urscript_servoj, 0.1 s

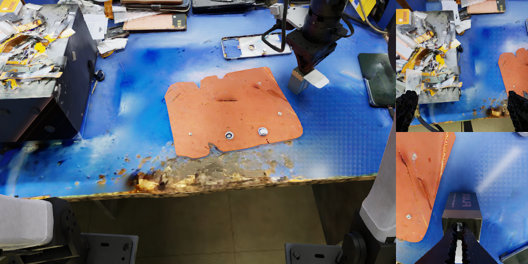R joints 7 118 94 -66 0 -34, 385 -186 67, -1 0 -100, 64 -77 -1, 8. L joints 13 76 100 -84 7 10, 275 273 318, 49 -1 -87, 0 -100 1, 94. Camera -82 -3 545, 53 6 -85, 6 -100 -3
servoj([0.1149, 2.0534, 1.6327, -1.1581, -0.0001, -0.5865]) # right
rq_move(234) # right
servoj([0.2182, 1.3351, 1.7433, -1.4675, 0.1193, 0.1728]) # left
rq_move(0) # left

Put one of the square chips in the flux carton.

servoj([0.1159, 2.0470, 1.6314, -1.1570, 0.0068, -0.5885]) # right
rq_move(247) # right
